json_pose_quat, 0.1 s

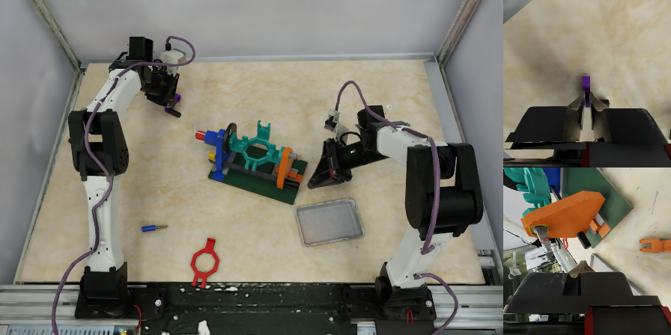R 277 -146 76, 3 81 -58, 17 -58 -80, 0. L 577 246 25, 46 -31 -83, -51 -86 3, 10. Camera -167 -35 953, 49 4 -87, 1 -100 -4
{"right": {"position": [0.277, -0.146, 0.076], "rotation": [0.455, -0.886, -0.068, -0.053], "gripper": 0.000}, "left": {"position": [0.577, 0.246, 0.025], "rotation": [0.091, 0.923, -0.251, 0.276], "gripper": 0.010}}

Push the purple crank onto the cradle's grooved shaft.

{"right": {"position": [0.292, -0.132, 0.160], "rotation": [0.427, -0.900, -0.067, -0.061], "gripper": 0.014}, "left": {"position": [0.554, 0.205, 0.110], "rotation": [0.109, 0.903, -0.228, 0.347], "gripper": 0.000}}
